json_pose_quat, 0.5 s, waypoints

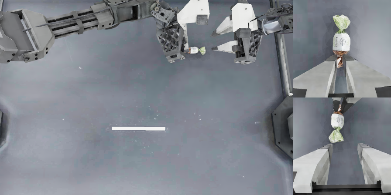R 233 -210 76, 9 68 -73, 99 4 16, 32. L 229 -129 39, -15 -53 -84, -99 1 17, 7. Camera -141 -7 810, 28 -2 -96, 0 -100 2
{"right": {"position": [0.233, -0.210, 0.076], "rotation": [0.209, -0.622, -0.690, -0.305], "gripper": 0.032}, "left": {"position": [0.229, -0.129, 0.039], "rotation": [0.252, 0.691, -0.663, 0.136], "gripper": 0.007}}

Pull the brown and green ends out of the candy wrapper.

{"right": {"rotation": [0.209, -0.622, -0.691, -0.304], "gripper": 0.031}, "left": {"position": [0.237, -0.132, 0.051], "rotation": [0.260, 0.689, -0.659, 0.151], "gripper": 0.002}}
